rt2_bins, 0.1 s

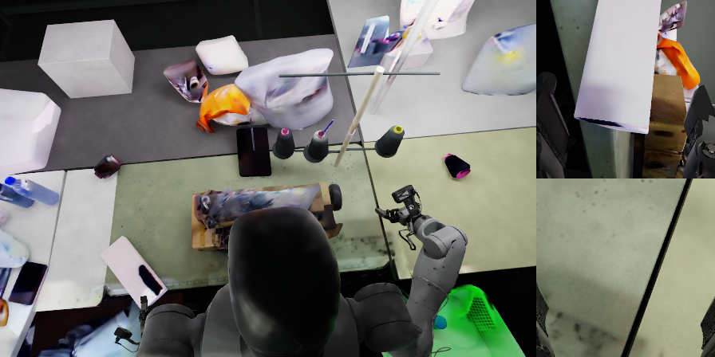R 356 -453 205, 76 29 -59, 36 -93 0, 121. L 115 476 21, 97 14 -18, 18 2 98, 85. Camera 46 8 1277, 38 -3 -92, -10 -100 -1

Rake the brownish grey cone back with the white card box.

0 128 128 128 128 128 128 0 130 128 128 127 127 128 159
